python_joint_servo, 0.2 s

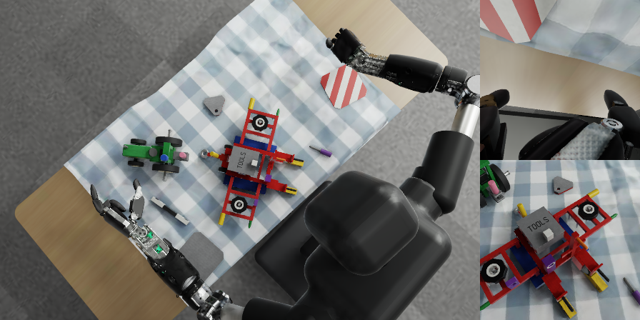R joints -42 -83 35 -88 52 21 37, 395 -436 82, 18 -54 -82, 95 32 0, 97, tips 14 -14 143, -3 106 139, -2 40 81, -17 39 79, -33 39 78. L joints -54 38 -3 -60 12 -3 10, 547 334 185, 80 -60 9, 50 73 47, 96, tips 8 -12 144, 23 108 135, 14 40 79, 28 40 75, 44 41 72. Camera 292 112 1104, 7 -7 -99, -70 -72 0
right.servo_j([-0.732, -1.446, 0.619, -1.540, 0.902, 0.366, 0.644])
right.gripper.move(0.097)
right.move_thumb(0.014, -0.014, 0.143)
right.move_index(-0.003, 0.106, 0.139)
right.move_middle(-0.002, 0.040, 0.081)
right.move_ring(-0.017, 0.039, 0.079)
right.move_little(-0.033, 0.039, 0.078)
left.servo_j([-0.937, 0.663, -0.051, -1.043, 0.205, -0.058, 0.175])
left.gripper.move(0.096)
left.move_thumb(0.008, -0.012, 0.144)
left.move_index(0.023, 0.108, 0.135)
left.move_middle(0.014, 0.040, 0.079)
left.move_ring(0.028, 0.040, 0.075)
left.move_little(0.044, 0.041, 0.072)

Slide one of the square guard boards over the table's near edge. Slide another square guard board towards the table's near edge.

right.servo_j([-0.733, -1.446, 0.620, -1.540, 0.903, 0.366, 0.645])
left.servo_j([-0.931, 0.669, -0.056, -1.052, 0.199, -0.056, 0.178])
